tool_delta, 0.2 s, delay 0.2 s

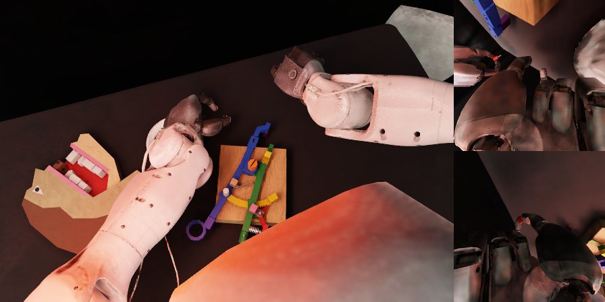R 153 704 458, 24 79 56, 62 32 -72, 7, tips -46 -85 192, -45 -100 193, -28 -77 96, -8 -81 89, 9 -88 81. L -17 755 393, 58 74 34, -67 20 71, 29, tips -53 74 195, -51 111 195, -29 79 95, -10 81 92, 9 87 82. Camera 801, 0 93 37, 100 0 0

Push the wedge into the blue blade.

R465490464504519456493t500500500i500500500m500500500 L500500500500500500501t500500500i500499500m500500500
